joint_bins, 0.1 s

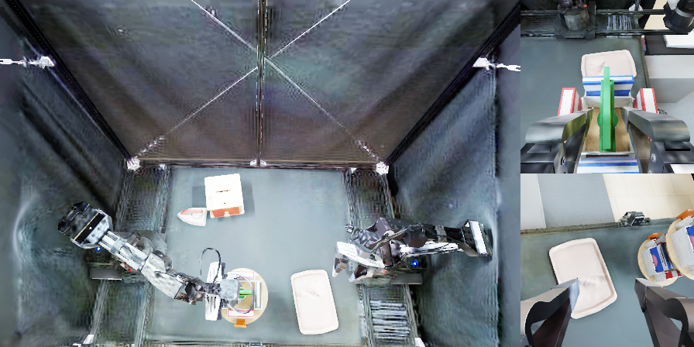R joints -2 -45 31 30 79 98, -103 -261 318, -48 38 -79, 23 93 30, 51. L joints -29 -10 13 27 50 -40, -151 56 294, 0 -70 -72, -100 1 -1, 31. Camera -224 9 1256, 44 -1 -90, 1 -100 2

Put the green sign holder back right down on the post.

128 128 128 128 128 128 219 125 123 127 128 135 129 134
